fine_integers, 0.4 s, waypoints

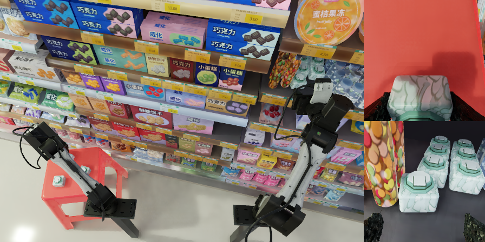R 339 -410 605, 97 2 -24, 3 -100 5, 75. L 279 646 64, -2 -19 -98, 97 -24 2, 52. Camera -262 -10 1315, 54 3 -84, 6 -100 0
33890,-40953,60456,24578,916,19173,7453,27895,64632,6444,23671,18415,-2060,5213

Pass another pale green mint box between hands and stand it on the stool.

34683,-41024,60005,24846,680,19038,7498,27362,64939,4269,23892,18246,-2380,1121
